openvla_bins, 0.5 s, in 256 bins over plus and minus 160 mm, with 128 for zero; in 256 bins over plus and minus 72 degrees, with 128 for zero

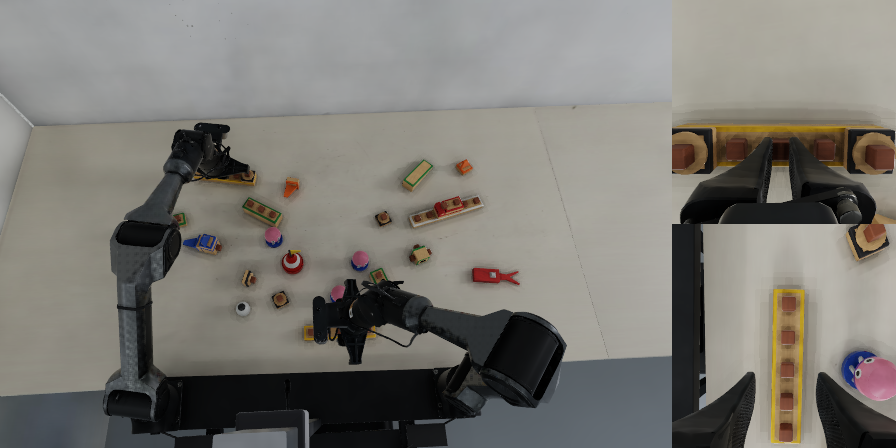R 12 219 929, -28 40 87, -5 -91 40, 45. L -290 -131 1124, 2 15 99, 99 12 -4, 13. Camera 1013, 1 -40 -92

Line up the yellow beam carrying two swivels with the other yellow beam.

128 128 127 128 128 128 119 128 128 128 128 128 128 0
